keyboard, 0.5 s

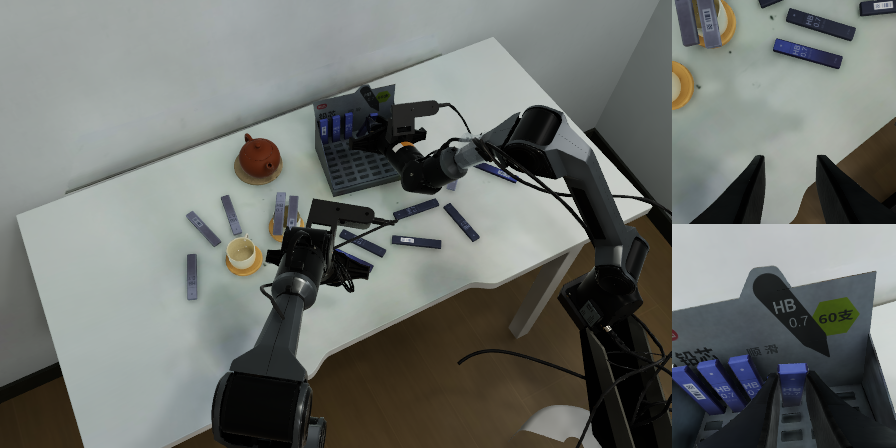R 83 1021 909, -36 31 88, 93 18 32, 17. L -21 957 523, 6 93 36, 98 1 -19, 31. Camera 1123, 0 84 54, 100 0 0

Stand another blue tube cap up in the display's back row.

R> a5 r4 w4 k3 q1 l3 x15
